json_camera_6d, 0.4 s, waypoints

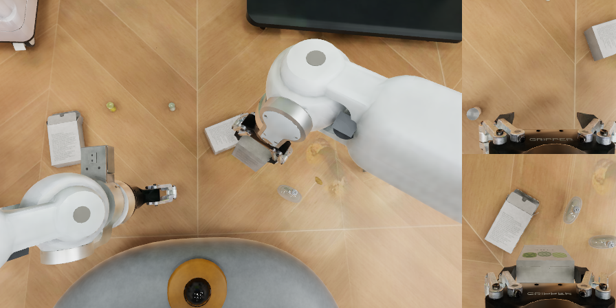R 50 -11 604, -11 23 97, 81 59 -4, 74. L -172 85 651, 10 3 99, 99 -9 -10, 89. Camera 776, 11 -22 -97
{"right": {"position": [0.050, -0.011, 0.604], "rotation": [0.581, -0.775, 0.249, 0.806, 0.590, -0.042], "gripper": 0.074}, "left": {"position": [-0.172, 0.085, 0.651], "rotation": [-0.083, -0.996, 0.040, 0.992, -0.086, -0.095], "gripper": 0.089}}

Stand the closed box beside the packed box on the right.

{"right": {"position": [0.200, -0.009, 0.618], "rotation": [0.342, -0.906, 0.248, 0.932, 0.360, 0.033], "gripper": 0.069}, "left": {"position": [-0.142, 0.088, 0.669], "rotation": [-0.488, -0.840, 0.236, 0.849, -0.520, -0.094], "gripper": 0.090}}
